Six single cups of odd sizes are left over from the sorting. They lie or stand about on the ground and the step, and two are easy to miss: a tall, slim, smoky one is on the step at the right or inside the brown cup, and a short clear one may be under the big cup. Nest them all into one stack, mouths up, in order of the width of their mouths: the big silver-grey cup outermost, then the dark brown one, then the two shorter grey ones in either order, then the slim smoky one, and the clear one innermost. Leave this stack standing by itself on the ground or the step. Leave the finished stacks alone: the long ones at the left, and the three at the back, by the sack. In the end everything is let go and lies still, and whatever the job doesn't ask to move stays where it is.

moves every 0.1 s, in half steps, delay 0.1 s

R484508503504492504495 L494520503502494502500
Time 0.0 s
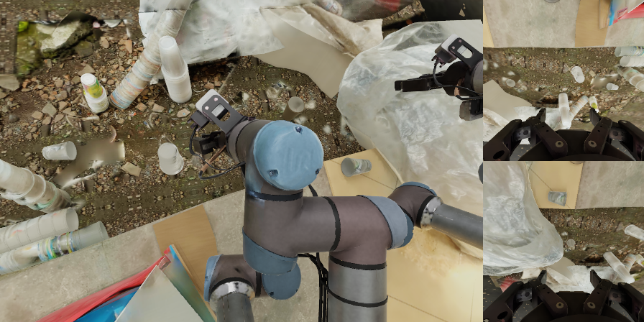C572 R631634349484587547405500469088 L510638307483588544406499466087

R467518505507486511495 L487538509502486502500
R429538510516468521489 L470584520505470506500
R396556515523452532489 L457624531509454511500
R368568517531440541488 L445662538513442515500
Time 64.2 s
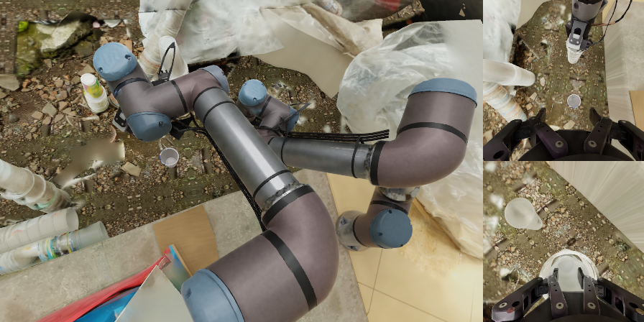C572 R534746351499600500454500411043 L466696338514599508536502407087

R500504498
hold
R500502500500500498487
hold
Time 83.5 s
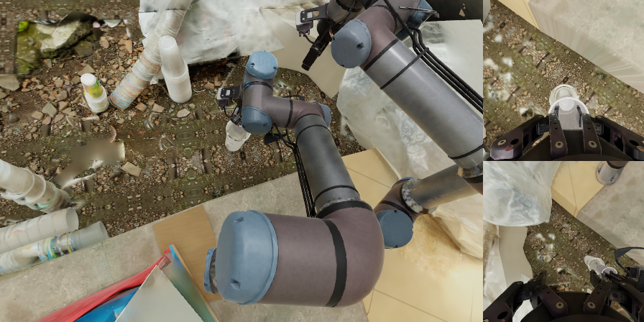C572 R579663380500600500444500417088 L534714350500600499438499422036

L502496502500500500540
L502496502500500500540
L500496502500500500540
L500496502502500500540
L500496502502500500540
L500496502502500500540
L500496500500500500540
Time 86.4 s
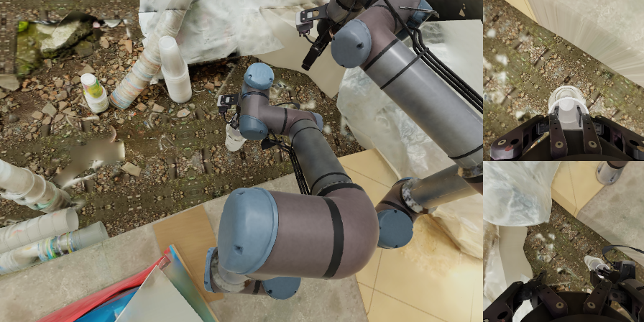C572 R579663380500600500444500417088 L535730351500600500438500422036

L500592498500500500540
L500580498498500500540
L500560498498500500540
L500546498498500500540
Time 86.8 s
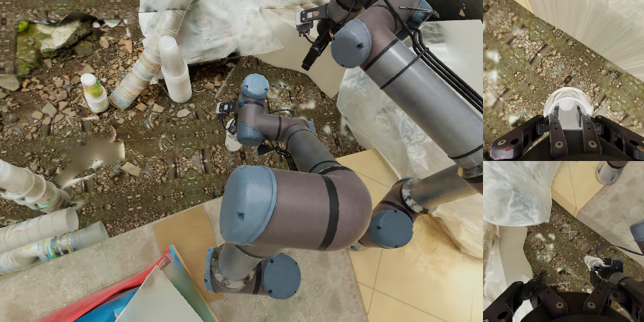C572 R579663380500600500444500417088 L535741351500600500438500422036

L500530498500500500482
L500518498500500500482
L500510498500500500482
L500506498
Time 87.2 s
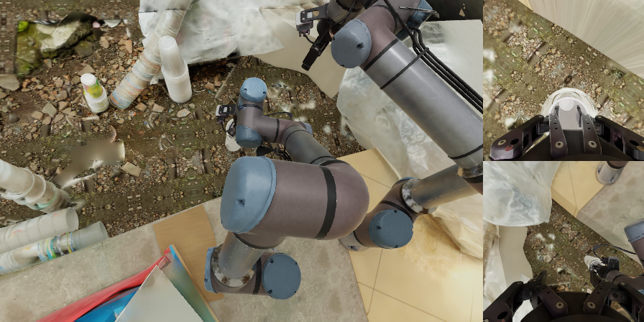C572 R579663380500600500444500417088 L535744351500600500438500422036

L500504498
L498504498
L498504498500500500487
L498502498
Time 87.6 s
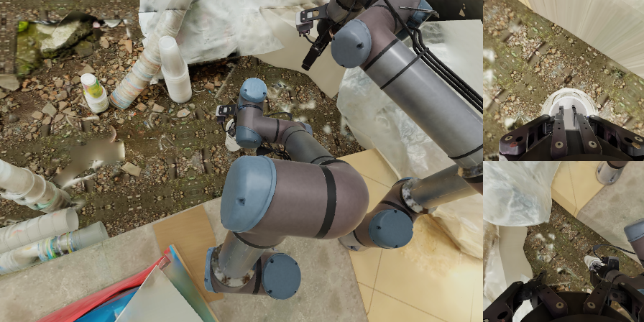C572 R579663380500600500444500417088 L535744351500600500438500422019

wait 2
L500478498
L500456498
L500406498
L500360502
L500344502500500500531
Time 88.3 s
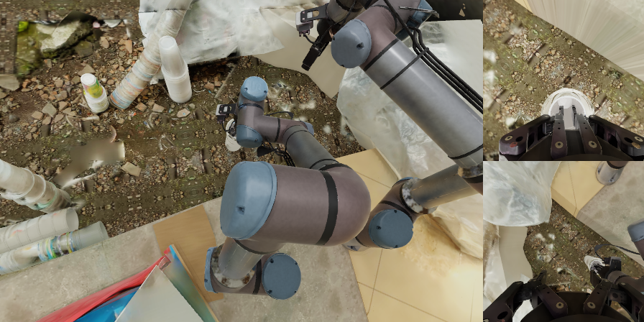C572 R579663380500600500444500417088 L535738351500600500437500422018

L500338502500500500531
L500366502500500500540
L500392502500500500540
L500428502500500500540
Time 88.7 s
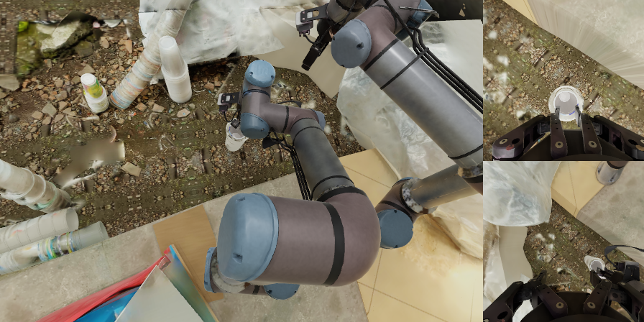C572 R579663380500600500444500417088 L535720351500600499437499422048

L500456502500500500539
L500474502500500500530
L500486502500500498529
L500492502502500498517
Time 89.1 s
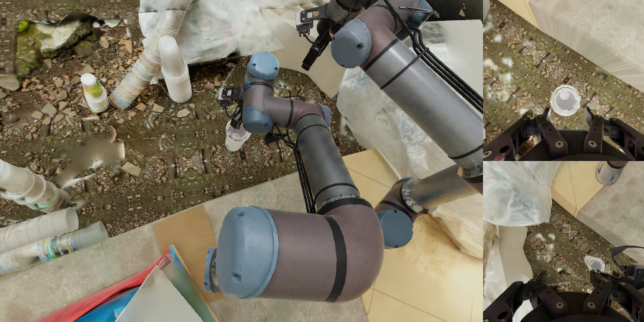C572 R579663380500600500444500417088 L535715351500600499437499422085

hold
hold
hold
hold
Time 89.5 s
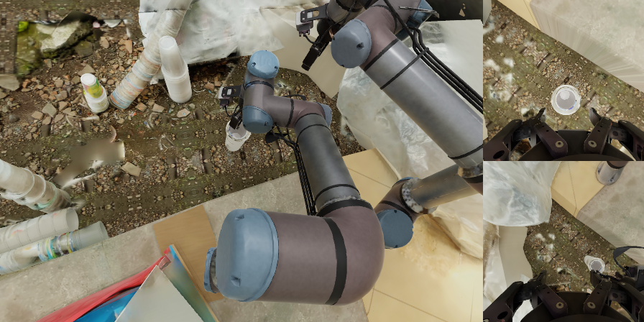C572 R579663380500600500444500417088 L535714351500600500437500422087

L500504498
hold
hold
hold
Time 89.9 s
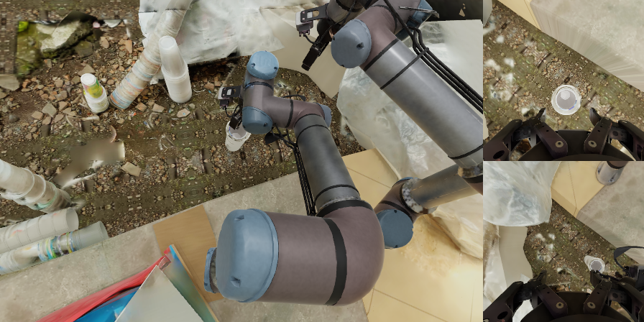C572 R579663380500600500444500417088 L535714351501600500437501422087

hold
hold
hold
hold
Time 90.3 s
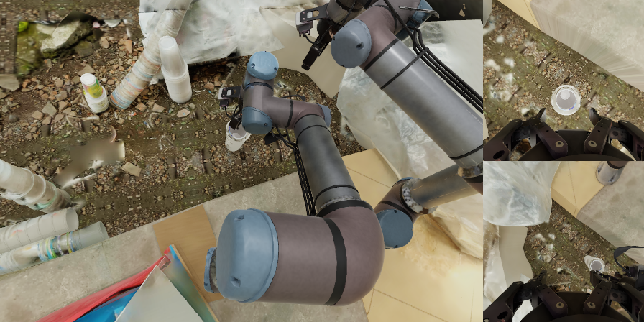C572 R579663380500600500444500417088 L535714351501600500437501422087

hold
hold
hold
hold
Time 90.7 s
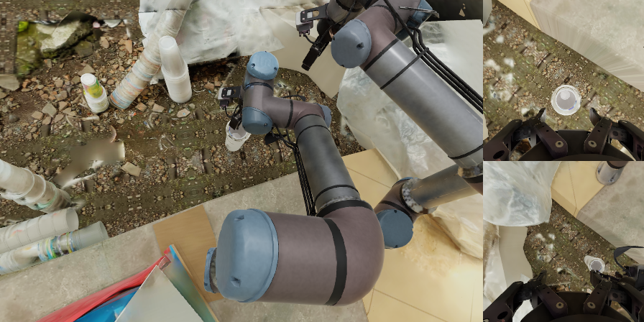C572 R579663380500600500444500417088 L535714351501600500437500422087

hold
hold
hold
hold
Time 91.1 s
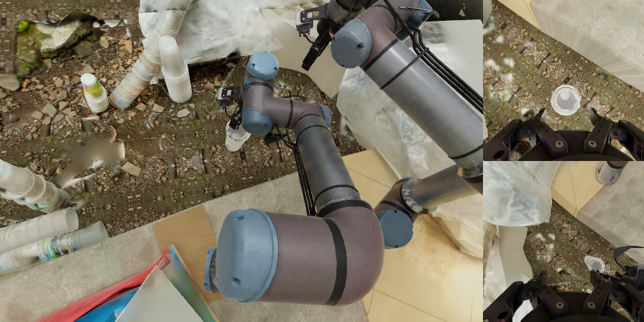C572 R579663380500600500444500417088 L535714351501600500437500422087

done
